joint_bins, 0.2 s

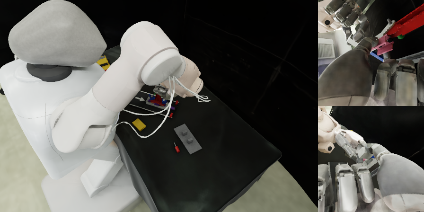R joints 144 -11 -84 105 72 37 -23, 374 -29 283, -28 96 -1, 6 3 100, 17, tips -42 -84 196, -41 -109 196, -22 -78 97, -3 -80 91, 16 -85 80. L joints 6 -29 46 114 -100 -46 -7, 402 14 222, 57 -82 0, 82 57 2, 25, tips -43 80 195, -42 115 196, -25 78 97, -3 80 93, 15 86 83. Camera -18 -594 950, 36 49 -79, 80 -61 -1

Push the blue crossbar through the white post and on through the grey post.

126 129 129 125 130 128 127 0 128 128 128 128 128 128 128 128 128 128 128 128 128 128 128 128 128 128 128 128 128 128 31 128 128 128 128 128 128 128 128 128 128 128 128 128 128 128
